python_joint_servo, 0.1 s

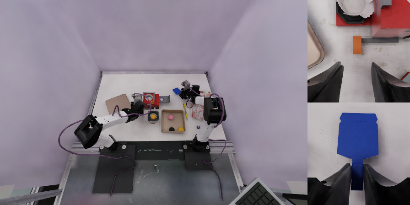R joints 0 108 53 17 -26 -16, 454 -244 51, 72 43 -54, 49 -87 -3, 16. L joints -44 81 40 -9 -31 -31, 284 132 78, 76 -2 -65, -3 -100 0, 45. Camera -164 14 945, 51 -1 -86, 0 -100 1
right.servo_j([-0.003, 1.878, 0.926, 0.293, -0.455, -0.279])
right.gripper.move(0.016)
left.servo_j([-0.772, 1.409, 0.699, -0.162, -0.540, -0.538])
left.gripper.move(0.045)

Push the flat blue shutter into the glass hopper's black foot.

right.servo_j([-0.003, 1.851, 0.949, 0.279, -0.455, -0.279])
right.gripper.move(0.000)
